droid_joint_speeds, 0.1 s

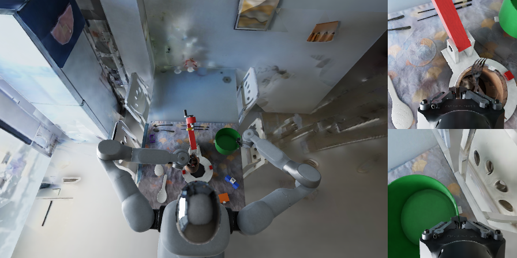R joints 23 33 -76 95 155 -19 61, 542 -317 127, 27 -3 -96, -45 -89 -10, 3. L joints -27 -50 80 -122 -148 14 -68, 405 64 159, 35 -7 -93, -27 -96 -3, 8. Camera -87 26 1425, 50 -1 -87, 3 -100 2

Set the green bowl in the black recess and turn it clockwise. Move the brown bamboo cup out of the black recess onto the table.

[0.04, -0.09, -0.01, 0.28, -0.08, -0.06, 0.03, 1.00, -0.08, 0.36, 0.12, 0.10, 0.42, 0.73, 0.44, 1.00]
